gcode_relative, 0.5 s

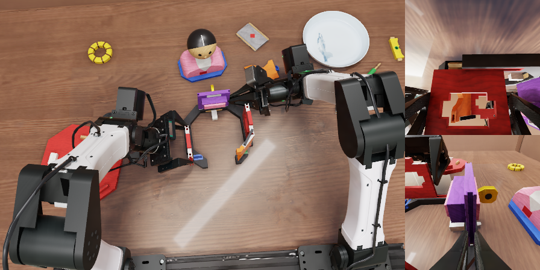R 402 -33 45, 0 97 -26, 100 0 -1, 9. L 283 90 56, 6 -71 -70, 100 6 3, 86. Camera 30 52 850, 33 0 -94, -6 -100 -2

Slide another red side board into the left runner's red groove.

T1 G91 G1 X0.3 Y0.0 Z0.0 A0.0 B0.0 C0.0 S0.0
T2 G91 G1 X13.6 Y1.1 Z0.5 A0.1 B0.1 C0.1 S85.7
